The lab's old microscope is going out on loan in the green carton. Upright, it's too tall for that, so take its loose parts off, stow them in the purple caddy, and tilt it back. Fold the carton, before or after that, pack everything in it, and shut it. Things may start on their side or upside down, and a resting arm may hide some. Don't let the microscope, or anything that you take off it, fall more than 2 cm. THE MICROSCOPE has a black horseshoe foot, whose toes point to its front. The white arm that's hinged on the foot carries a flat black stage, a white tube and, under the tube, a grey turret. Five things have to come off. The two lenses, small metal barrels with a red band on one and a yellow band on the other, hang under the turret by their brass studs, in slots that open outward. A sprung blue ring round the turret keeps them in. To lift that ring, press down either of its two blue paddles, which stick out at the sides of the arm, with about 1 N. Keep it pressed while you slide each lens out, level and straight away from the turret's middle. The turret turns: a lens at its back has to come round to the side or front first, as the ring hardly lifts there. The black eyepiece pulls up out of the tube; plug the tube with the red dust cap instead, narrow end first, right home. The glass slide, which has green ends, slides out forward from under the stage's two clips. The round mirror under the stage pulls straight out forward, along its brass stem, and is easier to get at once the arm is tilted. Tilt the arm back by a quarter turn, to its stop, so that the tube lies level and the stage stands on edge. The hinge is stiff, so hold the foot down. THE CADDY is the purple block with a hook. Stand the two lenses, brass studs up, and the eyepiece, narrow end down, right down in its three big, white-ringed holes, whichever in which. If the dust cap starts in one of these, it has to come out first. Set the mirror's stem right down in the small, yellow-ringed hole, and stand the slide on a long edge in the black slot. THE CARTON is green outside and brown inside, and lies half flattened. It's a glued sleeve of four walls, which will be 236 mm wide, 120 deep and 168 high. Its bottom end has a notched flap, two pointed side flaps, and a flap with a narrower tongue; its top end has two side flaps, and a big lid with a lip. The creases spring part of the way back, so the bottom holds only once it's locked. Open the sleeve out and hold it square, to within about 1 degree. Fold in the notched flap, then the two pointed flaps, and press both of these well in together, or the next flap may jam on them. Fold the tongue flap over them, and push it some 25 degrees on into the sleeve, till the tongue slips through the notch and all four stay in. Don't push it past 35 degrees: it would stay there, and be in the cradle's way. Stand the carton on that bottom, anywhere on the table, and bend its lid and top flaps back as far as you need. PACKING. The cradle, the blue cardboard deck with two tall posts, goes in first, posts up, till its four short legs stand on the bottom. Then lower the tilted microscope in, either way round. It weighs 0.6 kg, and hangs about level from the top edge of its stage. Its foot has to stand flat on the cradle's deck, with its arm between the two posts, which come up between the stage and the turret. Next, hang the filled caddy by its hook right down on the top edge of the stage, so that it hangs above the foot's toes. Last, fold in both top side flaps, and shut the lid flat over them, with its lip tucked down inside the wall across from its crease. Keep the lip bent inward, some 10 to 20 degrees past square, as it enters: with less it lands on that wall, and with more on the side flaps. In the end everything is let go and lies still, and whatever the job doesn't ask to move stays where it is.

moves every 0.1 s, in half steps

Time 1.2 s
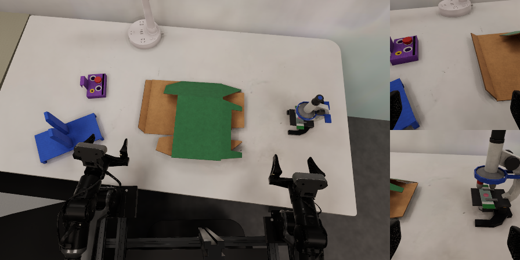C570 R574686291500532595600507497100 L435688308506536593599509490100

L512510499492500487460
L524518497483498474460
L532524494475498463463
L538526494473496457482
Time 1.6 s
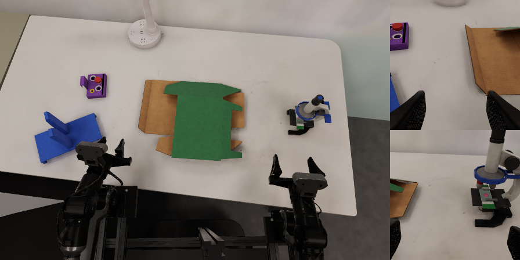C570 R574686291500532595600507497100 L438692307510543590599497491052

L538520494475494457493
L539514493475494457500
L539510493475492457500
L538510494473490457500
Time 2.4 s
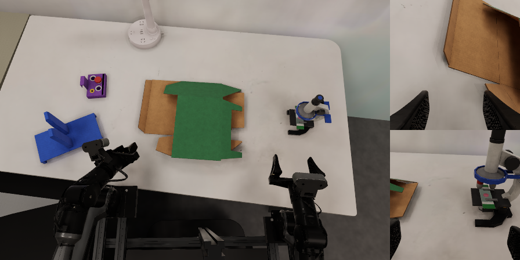C570 R574686291500532595600507497100 L448697304525561575589454508048

L539504493471488461500
L539504493471486461500
L538500494471484461500
L538500494469484463500
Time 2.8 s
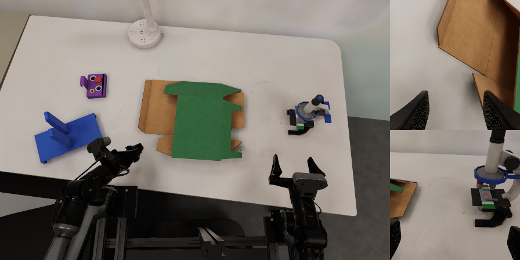C570 R574686291500532595600507497100 L454698303532567567577440524048

L536500496469484463500
L538500496469484463500
L538498496470482465500
L536498498470482465500
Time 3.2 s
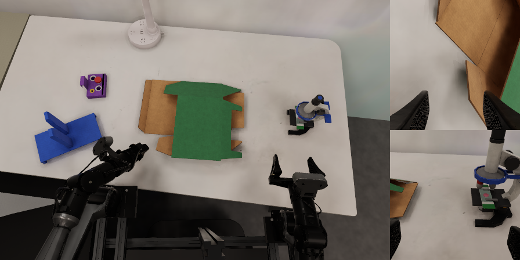C570 R574686291500532595600507497100 L458699302538571559564433538048

L532496500468478466500
L532496502470480467500
L532494502468480468500
L532496500468478470500
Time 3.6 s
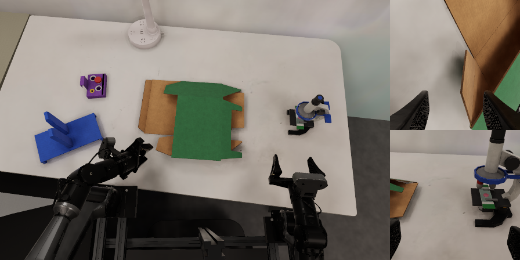C570 R574686291500532595600507497100 L463700302545574550545433559048

L532496500466478470500
L530496502466476470500
L523494505477484479500
L523494505480486480500
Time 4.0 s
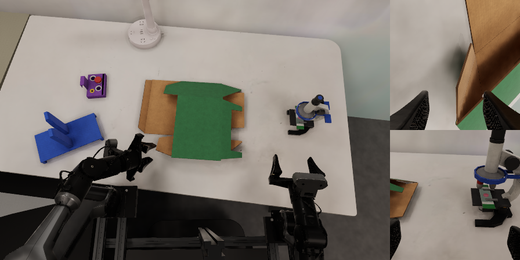C570 R574686291500532595600507497100 L466700303549575544528438574048

L523494503480486480500
L523494503480486480500
L523494505478486481500
L525496505475484479500
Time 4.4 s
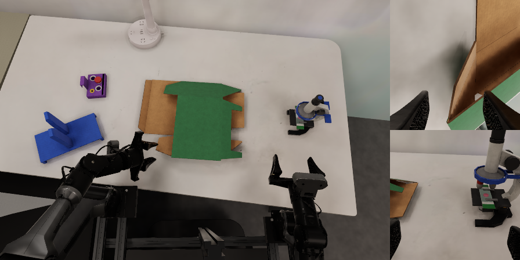C570 R574686291500532595600507497100 L467700304552575540516445582048

L523494503478486481500
L518494502484490486500
L514492502491496491500
L510492501495500495500
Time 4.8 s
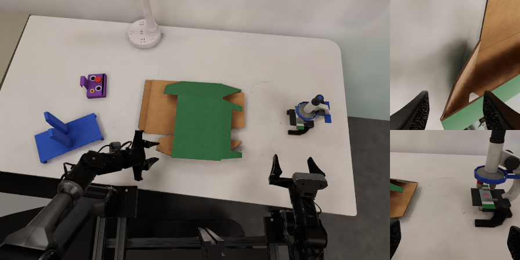C570 R574686291500532595600507497100 L469701304554575538508450586048

L508494501
L508494501
L508494501
L508494501
L508494501
L508494501
L508494501
L508494501
L508494501
L508494501
L508494501
L508494501
L506494501
L506496499
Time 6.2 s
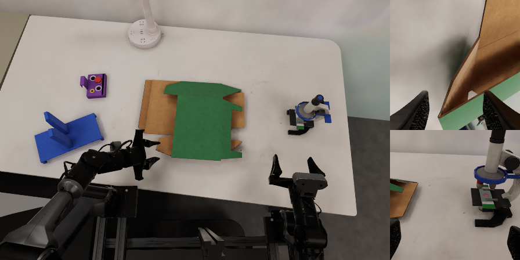C570 R574686291500532595600507497100 L469700304555575537508451587048

hold
hold
hold
hold
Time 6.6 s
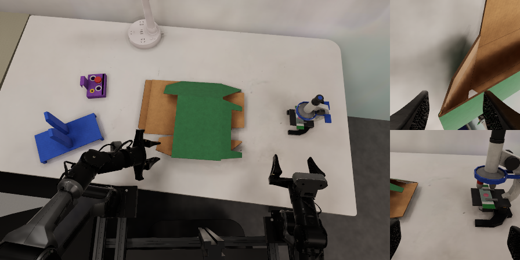C570 R574686291500532595600507497100 L470700304555575537508451587048

R490496503487492495460 L509510505500500500495
R481492506475486489460 L519520508500500502495
R471486511466480486460 L524528513
R468482516464476482460 L520532516500498504500
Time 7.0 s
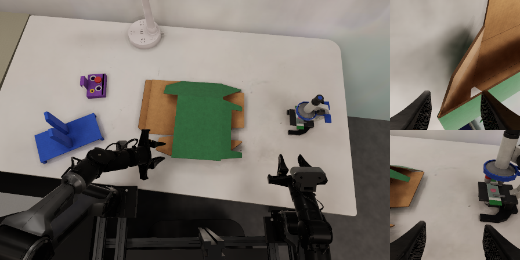C570 R571684291495544590600503503043 L474702305557574535509452587044

R462484521464470482460 L518536514
R460486523466468484465 L519538510
R457488527468466486481 L511528505500498504469
R455488531468464488500 L498520500499498506469
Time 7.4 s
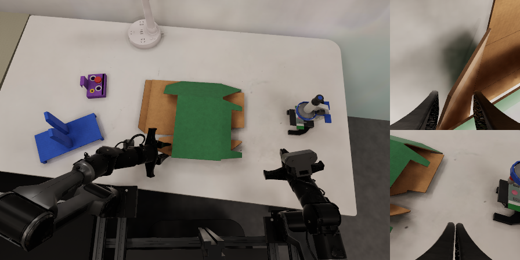C570 R565682295486561578598497520000 L478706307556575535509452587023

R452490536471460491500 L492504503498498504470
R450490540473458493500 L491494509498498504483
R447490545475456497500 L491490513496496504489
R447492547478456499500 L489492509495498505490
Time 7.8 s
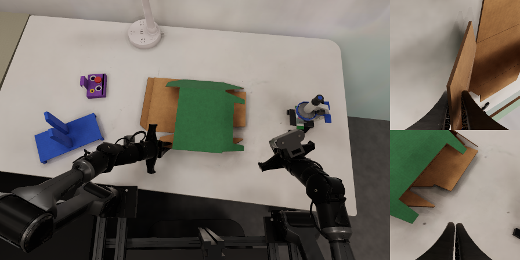C570 R558680301472573562591499542000 L479703311556574537509450586007

R446494551480454500500 L489494509494498503492
R444498553482454502500 L489498509492498503494
R442500557487452506500 L491500507484498504500
R439504560489452507500 L493500511476498505500
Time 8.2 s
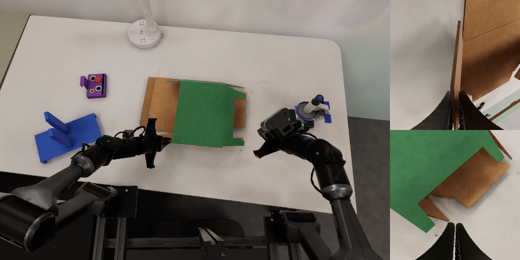C570 R550680310457578545578507562000 L479700314556575535509452587004

R437508562491450511500 L494496519470498506500
R439508562493452513500 L492496521468498506500
R455506542497464510500 L491500513476498505497
R463516529499472508500 L491502511474498503497
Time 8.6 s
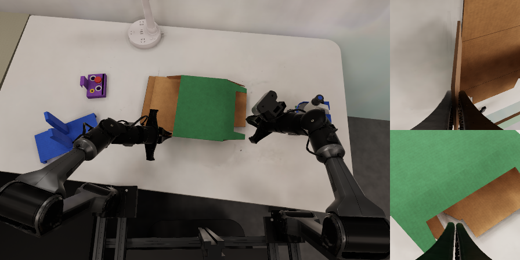C570 R544682320445577532563513577000 L479698318555580524510465593003

R470524522499478508500 L491504511472498503497
R472528521499480508500 L493504511470498504497
R478520517501484506500 L493506505476498505497
R485508508500490504500 L493506505472498505497
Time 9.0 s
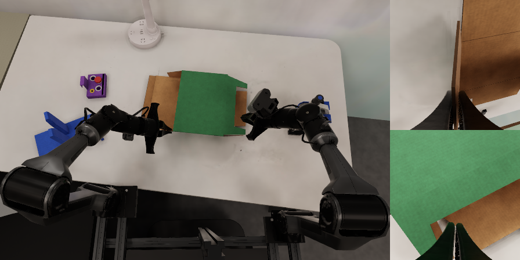C570 R542686323441576527556515581000 L479697322554583515510476597003

R488500503500492502500 L491508507468498506497
R492496501500494502500 L491508509468498506497
R492496499 L490510501476498505497
R492498497 L490512499476498505497
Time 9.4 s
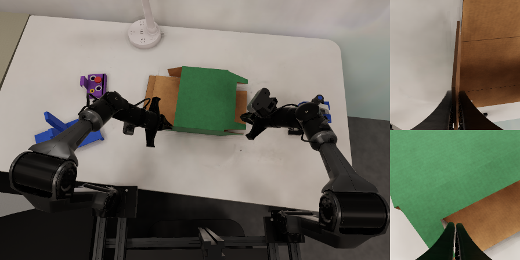C570 R541687324440576527556515582000 L480697325554584505511487599003

R492498497 L490512501474498505497
R494498497 L490512503472498505497
R494498497 L490512503472498505497
R492498497 L490514497478498505497
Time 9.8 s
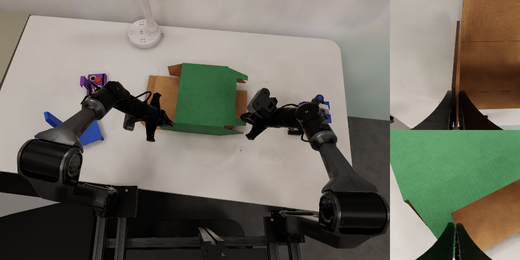C570 R541687324440576527556515582000 L480697328553585496510499599003

R492498497 L489514493485498506497
R492498497 L489516489491498505497
R494498497 L489514489491498505497
R494498497 L489516489493498505497
